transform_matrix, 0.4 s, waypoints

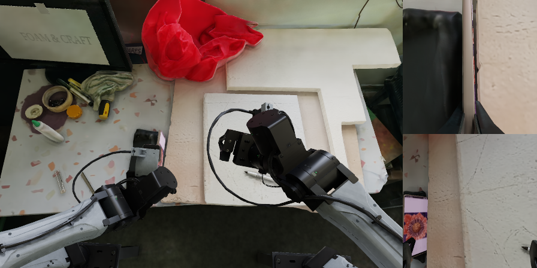R 274 -96 196, 48 35 -80, -1 -91 -41, 97. L 238 121 67, 65 -6 -76, -3 -100 6, 8. Camera 56 -14 805, 37 2 -93, 5 -100 0
right matrix: 0.876 -0.011 0.482 0.274 -0.206 -0.913 0.353 -0.096 0.436 -0.408 -0.802 0.196; gripper: 0.097
left matrix: 0.761 -0.026 0.649 0.238 0.017 -0.998 -0.059 0.121 0.649 0.056 -0.759 0.067; gripper: 0.008

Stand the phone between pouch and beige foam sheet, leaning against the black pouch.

right matrix: 0.877 -0.012 0.481 0.274 -0.206 -0.912 0.354 -0.096 0.435 -0.410 -0.802 0.196; gripper: 0.098
left matrix: 0.759 -0.022 0.650 0.239 0.020 -0.998 -0.057 0.120 0.650 0.056 -0.758 0.056; gripper: 0.000
